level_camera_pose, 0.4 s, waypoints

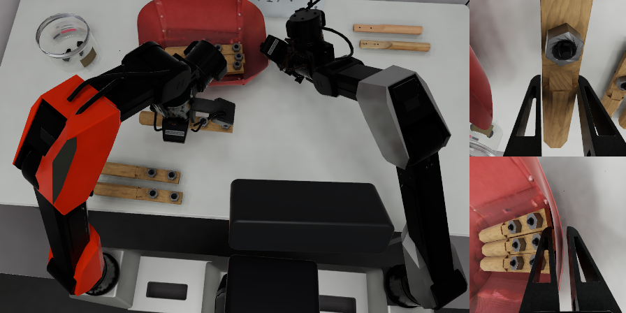R 83 737 548, -49 53 69, 72 70 -2, 10. L -100 690 336, -1 99 17, -10 16 -98, 27. Camera 800, 1 94 35, 100 -1 0
R521684387451553569572570498010 L475673334499599517490516402027

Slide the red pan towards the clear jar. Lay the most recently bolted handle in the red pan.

R505684386449552568571570499003 L457666342500597525498525403020
